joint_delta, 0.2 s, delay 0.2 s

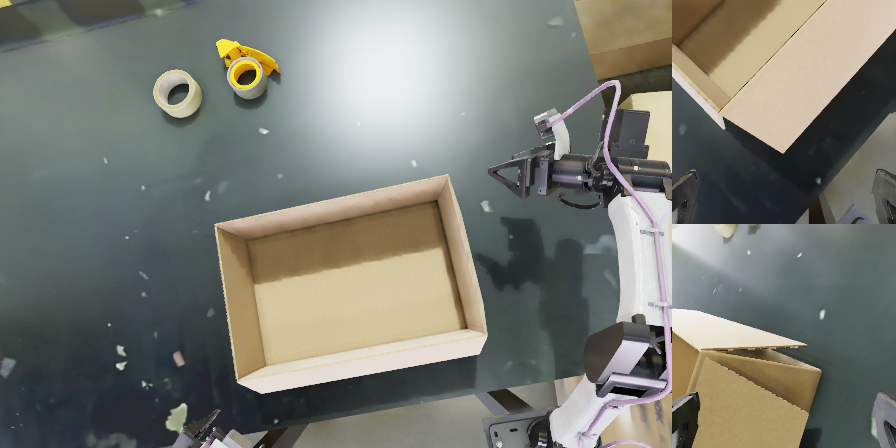R joints -18 125 112 -57 -56 -15, 500 -325 194, 43 73 -53, 31 -67 -67, 89. L joints -24 34 55 -72 9 22, 138 220 242, 50 -39 -77, -72 -68 -12, 89. Camera 295 -74 1042, 19 8 -98, -18 -98 -12

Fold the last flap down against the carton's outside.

R497483494512520510501 L501500500500501504501
